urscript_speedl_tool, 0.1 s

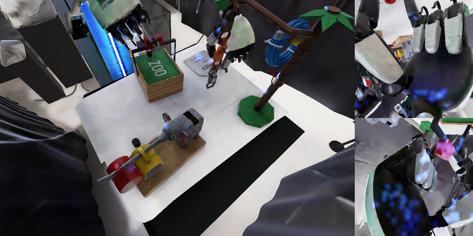R -67 239 403, 61 70 37, -39 -14 91, 56, tips 12 111 79, 15 29 84, 15 73 13, 34 72 4, 50 73 -9. L 149 376 469, -56 82 -14, 47 17 -87, 44, tips 34 -110 69, 34 -40 71, 19 -73 9, 32 -72 -5, 47 -70 -19. Camera 402, 2 85 52, 100 -2 0

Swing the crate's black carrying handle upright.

speedl(in_tool([-0.011, -0.039, -0.005, 0.00, 0.00, 0.00]), a=5) # right
rq_move(117) # right
set_thumb([0.000, 0.000, 0.000]) # right
set_index([0.000, 0.000, 0.000]) # right
set_middle([0.000, 0.000, 0.000]) # right
set_ring([0.000, 0.000, 0.000]) # right
set_little([0.000, 0.000, 0.000]) # right
speedl(in_tool([0.010, 0.000, 0.010, -0.01, -0.02, 0.00]), a=5) # left
rq_move(125) # left
set_thumb([0.000, 0.000, 0.000]) # left
set_index([0.000, 0.000, 0.000]) # left
set_middle([0.000, 0.000, 0.000]) # left
set_ring([0.000, 0.000, 0.000]) # left
set_little([0.000, 0.000, 0.000]) # left
